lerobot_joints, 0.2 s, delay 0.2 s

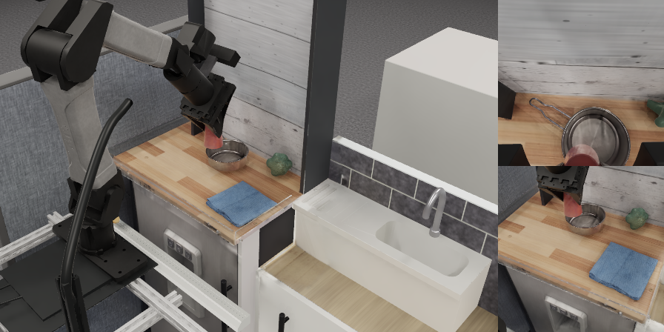R joints 11 83 50 -17 5 6, 342 55 87, 64 3 -77, 6 -100 1, 34. Camera -427 -743 730, 62 56 -55, 67 -74 1
{"j1.pos": 11.1, "j2.pos": 82.7, "j3.pos": 49.6, "j4.pos": -17.2, "j5.pos": 5.4, "j6.pos": 5.7, "grip.pos": 45}

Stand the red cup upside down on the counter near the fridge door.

{"j1.pos": 37.2, "j2.pos": 74.7, "j3.pos": 43.7, "j4.pos": -23.1, "j5.pos": 22.0, "j6.pos": 27.6, "grip.pos": 24}
